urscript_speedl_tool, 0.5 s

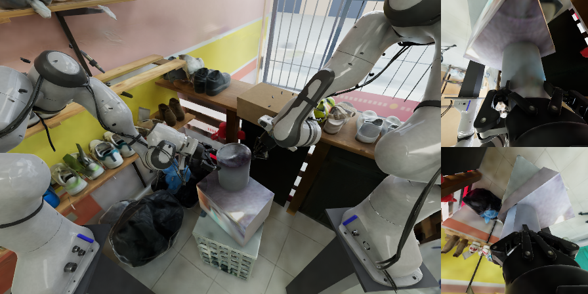R 142 653 617, -43 90 5, 8 10 -99, 0. L -21 672 608, 77 64 7, -10 1 100, 89. Camera 624, -2 69 73, 100 2 0

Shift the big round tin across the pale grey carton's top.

speedl(in_tool([0.003, -0.001, 0.000, 0.00, 0.00, 0.00]), a=5) # right
rq_move(254) # right
speedl(in_tool([-0.001, 0.001, 0.002, 0.00, 0.01, 0.00]), a=5) # left
rq_move(0) # left
